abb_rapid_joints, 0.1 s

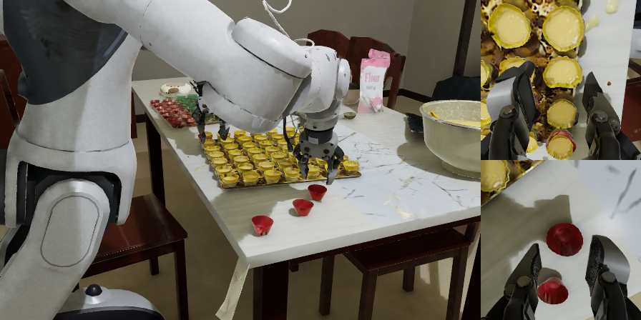R joints -29 -41 16 -99 -28 -3 62, 425 -160 55, 21 27 -94, 79 -61 0, 47. L joints 59 -37 -40 -114 46 -46 -61, 286 164 56, -2 -34 -94, -100 7 0, 43. Camera -46 -941 450, 32 87 -37, 94 -35 0
T_ROB_R: MoveAbsJ [-29.3,-40.7,15.9,-98.5,-27.7,-2.6,61.6], vmax, fine, tool0;
T_ROB_R: g_MoveTo 46.6;
T_ROB_L: MoveAbsJ [59.4,-37.2,-40.2,-114.1,45.9,-46.1,-61.4], vmax, fine, tool0;
T_ROB_L: g_MoveTo 43.3;

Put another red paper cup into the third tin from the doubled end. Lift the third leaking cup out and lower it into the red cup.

T_ROB_R: MoveAbsJ [-29.8,-40.9,15.7,-98.2,-28.3,-2.5,60.9], vmax, fine, tool0;
T_ROB_R: g_MoveTo 50.4;
T_ROB_L: MoveAbsJ [59.7,-37.4,-40.0,-113.4,46.9,-46.3,-60.8], vmax, fine, tool0;
T_ROB_L: g_MoveTo 44.3;
